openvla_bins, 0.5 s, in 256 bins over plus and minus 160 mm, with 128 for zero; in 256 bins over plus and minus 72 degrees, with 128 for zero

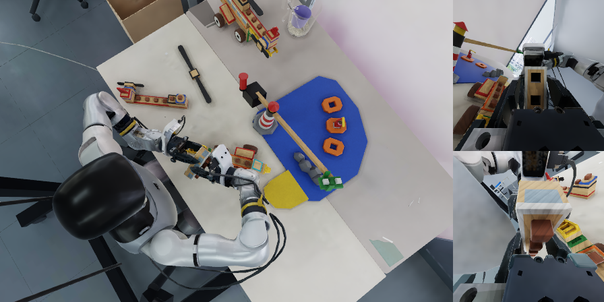R -89 42 770, -89 -26 39, 46 -59 66, 31. L -75 11 733, 89 26 -36, -45 59 -67, 43. Camera 900, 0 -19 -98

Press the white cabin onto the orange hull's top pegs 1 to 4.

128 128 128 128 128 128 0 97 117 140 144 135 132 136
